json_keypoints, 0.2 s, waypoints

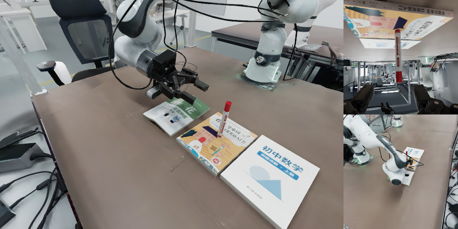R 571 35 157, -21 95 -23, -98 -21 2, 64. Camera 923 289 431, -51 -57 -64, -74 67 0
{"arm": {"points": [596.2, -79.3, 184.5, 612.3, 43.8, 156.5, 529.8, 26.0, 158.2]}}

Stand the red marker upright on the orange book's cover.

{"arm": {"points": [607.3, -105.1, 220.5, 618.6, 17.7, 189.6, 537.0, -3.1, 191.9]}}
